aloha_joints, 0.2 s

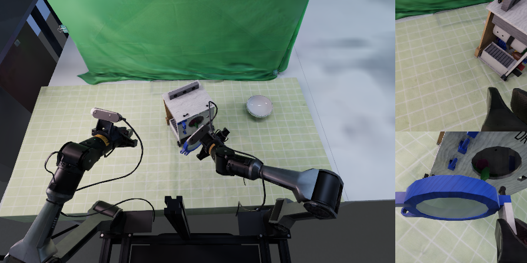R joints 60 82 -52 -59 38 48, 267 -51 172, 71 17 -68, 58 -70 42, 7. L joints -21 46 -56 3 56 -4, 227 222 285, 68 -24 -69, -30 -95 3, 18. Camera -136 -10 934, 49 0 -87, 1 -100 0
[-0.375, 0.811, -0.985, 0.059, 0.973, -0.074, 0.18, 1.056, 1.424, -0.902, -1.030, 0.656, 0.842, 0.07]

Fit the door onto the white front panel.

[-0.375, 0.811, -0.985, 0.059, 0.973, -0.074, 0.18, 1.014, 1.381, -0.851, -0.990, 0.637, 1.004, 0.00]
